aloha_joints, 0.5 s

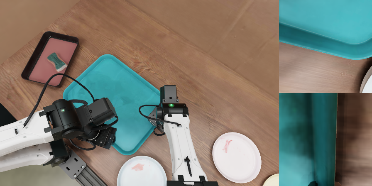R joints 39 129 96 -53 -7 40, 334 46 17, -2 14 -99, 0 -99 -14, 11. L joints -23 59 41 -63 11 -47, 147 151 109, 6 -25 -97, 38 -89 25, 71. Camera 167 7 761, 27 23 -93, 65 -76 0
[-0.404, 1.029, 0.708, -1.094, 0.197, -0.812, 0.75, 0.684, 2.258, 1.672, -0.918, -0.124, 0.696, 0.12]

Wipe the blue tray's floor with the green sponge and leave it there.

[-0.002, 1.046, 0.773, -1.184, 0.170, -0.543, 0.76, 0.684, 2.258, 1.672, -0.918, -0.124, 0.696, 0.00]
